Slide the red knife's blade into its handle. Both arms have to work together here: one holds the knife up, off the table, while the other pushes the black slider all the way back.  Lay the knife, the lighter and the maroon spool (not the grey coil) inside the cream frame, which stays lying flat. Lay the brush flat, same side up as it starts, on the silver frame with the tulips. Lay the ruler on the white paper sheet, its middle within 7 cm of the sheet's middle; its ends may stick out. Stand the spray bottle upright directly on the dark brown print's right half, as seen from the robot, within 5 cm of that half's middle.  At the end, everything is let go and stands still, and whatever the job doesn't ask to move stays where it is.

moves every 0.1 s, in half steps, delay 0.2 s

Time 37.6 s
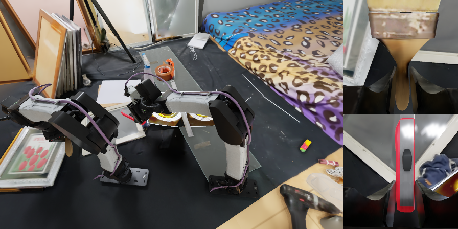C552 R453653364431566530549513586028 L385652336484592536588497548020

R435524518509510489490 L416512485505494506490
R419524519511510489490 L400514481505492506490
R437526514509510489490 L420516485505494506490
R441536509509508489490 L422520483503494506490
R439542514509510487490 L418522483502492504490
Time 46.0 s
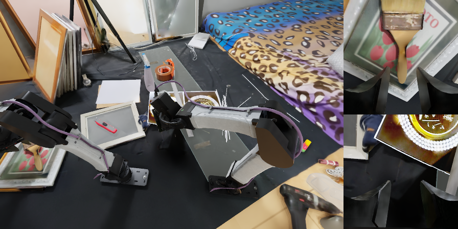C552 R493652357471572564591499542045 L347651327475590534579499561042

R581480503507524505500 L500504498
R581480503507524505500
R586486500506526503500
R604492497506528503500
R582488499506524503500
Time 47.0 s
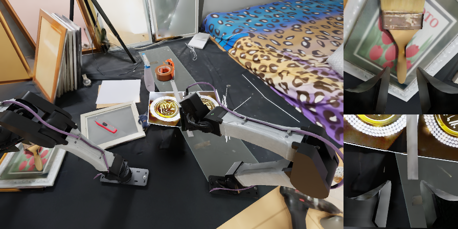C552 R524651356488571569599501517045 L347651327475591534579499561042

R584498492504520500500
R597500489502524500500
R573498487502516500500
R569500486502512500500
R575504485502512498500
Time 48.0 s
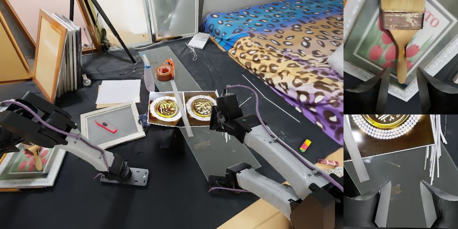C552 R555651355508571570599502487045 L347652327475591534579498562042

R561504488502506498500
R555502489502502498500
R561502488504504500500
R577502489504510500500
R556500493504504498500
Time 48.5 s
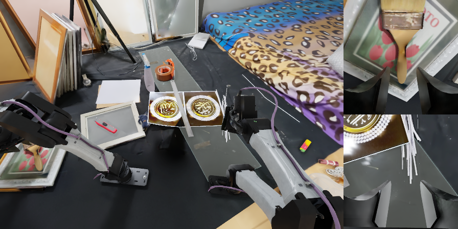C552 R571652353517573567596501473045 L347652327475591534579498562042

R552498497506502497500
R558498501506502497500
R578498501506510497500
R559494507510504497500
R558488515512502495500
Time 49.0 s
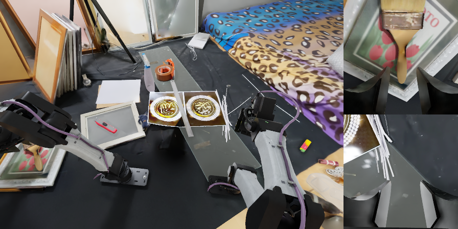C552 R586654349526575561591501460045 L347652327475591534579498562042

R568482518513504493500
R588478518515510491500
R572472522517504488500
R575464527519504486500
R583460529519506484500
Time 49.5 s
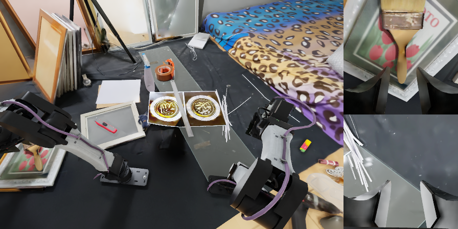C552 R599658346529579554586502449045 L347652327475591534579498562042

R601464525517512486500
R581464525517506484500
R582464523517506484500
R588464522515508483500
R606466519515514483500
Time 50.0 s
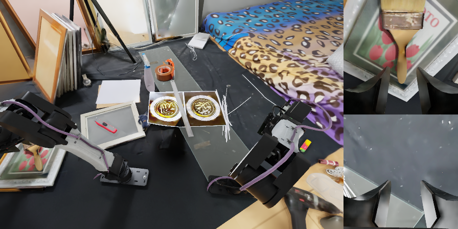C552 R612658346534578552581503442045 L347652327475591534579498562042

R584466521515510483500
R586464518513510483500
R594464518513510483500
R610466514511514483500
R589470512511510483500
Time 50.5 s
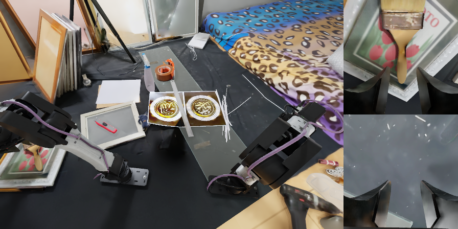C552 R626659346540578547574503433045 L347652327475591534579498562042

R587472512511510483500
R593476510509514483500
R609480508509518483500
R591478508509514483500
R591484506509512483500
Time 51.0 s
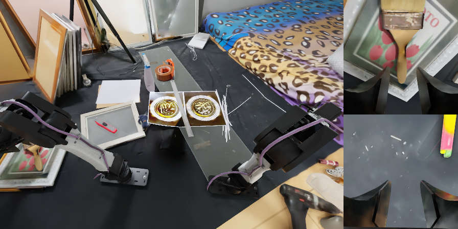C552 R641660346545578543567502426045 L347652327475591534579498562042

R597488505509510483500
R605494505509508483500
R591492504507506483500
R577488505506502481500
R569486510508498481500
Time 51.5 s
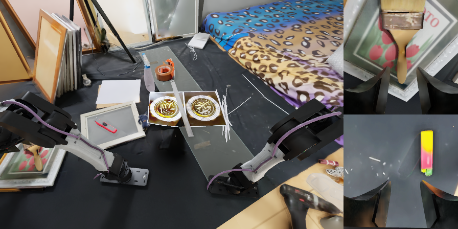C552 R655665344548579539561503421045 L347652327475591534579498562042

R567486508508498481500
R559486509509496483500
R553482511507496483500
R547480514507496483500
R545480512507496483500
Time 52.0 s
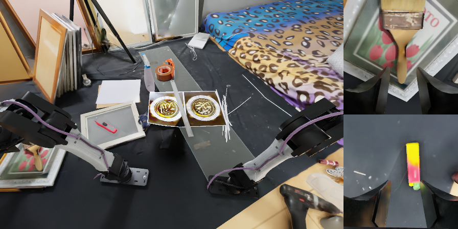C552 R662669343549578539560502420045 L347652327475591534579498562042

R543480510507496485500
R543482508507496485500
R543480510509496485500
R535478511509496485500
R531476511507496485500
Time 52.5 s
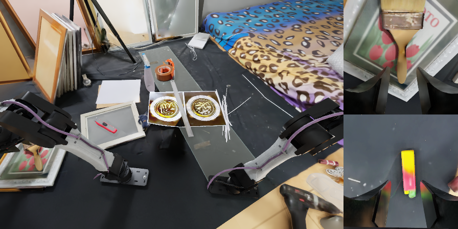C552 R666670344550578539560501420045 L347652327475591534579498562042

R529472511507496485500
R527472512507496485500
R527474512507496485500
R527474510507496487500
R523478508507496487500
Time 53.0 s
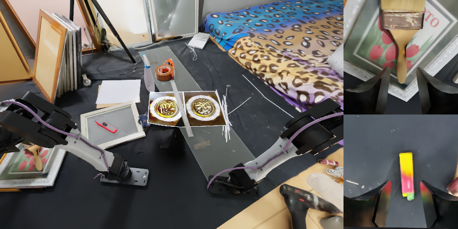C552 R667670344550577539560501420045 L347652327475591534579498562042

R517482507505498491500
R508492503
R500496502
hold
hold
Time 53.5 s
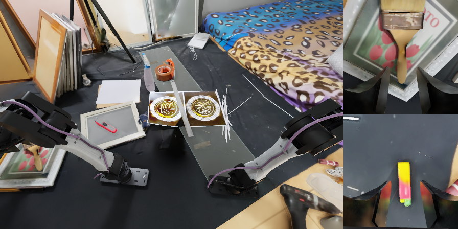C552 R670668345554573542562500421045 L347652327475591534579498562042

hold
R491516495500496500500
R485530489500492500500
R479538486498490500500
R477548486498492504500
R481544492498494502500
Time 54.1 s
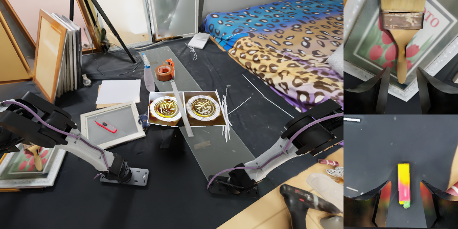C552 R669669344554572544564500423045 L347652327475591534579498562042

R488540495
R486538495
R486538495
R486538495
R486540495499500506500
